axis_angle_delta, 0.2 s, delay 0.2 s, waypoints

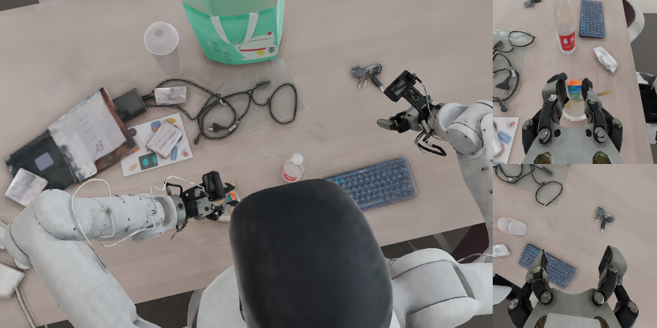R 409 -408 208, 55 32 -77, 50 -87 0, 101. L 308 39 110, 7 -88 -47, -100 -9 1, 25. Camera 101 50 1332, 23 -6 -97, -25 -97 0

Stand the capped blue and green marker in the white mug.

right position: 0.1 0.0 0.0; rotation: -0.30 -0.92 0.24 0.2; gripper: 10.0
left position: -0.1 0.2 -1.4; rotation: -0.73 -0.14 -0.67 0.4; gripper: 0.8
